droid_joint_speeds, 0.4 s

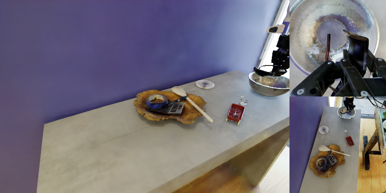R joints -33 3 18 -149 -3 150 -58, 413 -108 131, -4 1 -100, -74 68 4, 31. Camera 136 757 436, 74 -41 -54, -50 -87 -2

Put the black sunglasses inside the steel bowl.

[-0.04, 0.31, -0.15, 0.04, -0.22, 0.29, 0.02, 1.00]
